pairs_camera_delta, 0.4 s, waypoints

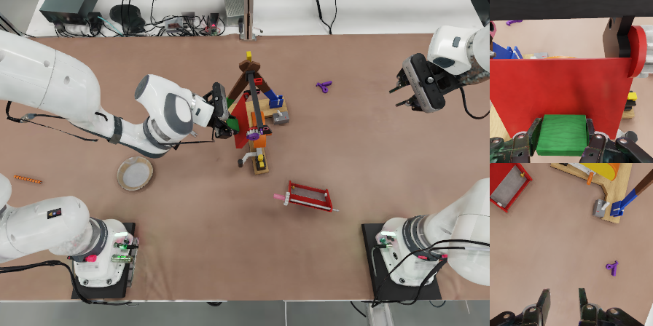R 407 -178 640, -11 7 99, -41 -91 2, 32. L -40 -134 871, 62 15 77, 18 93 -33, 50. Camera 934, -1 -35 -94

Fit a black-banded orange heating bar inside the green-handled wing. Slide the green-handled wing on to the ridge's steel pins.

R: grip=+1 | L: position x=+2 y=-1 z=+2 rotation rx=-0.4 ry=+1.3 rz=-0.4 grip=-39
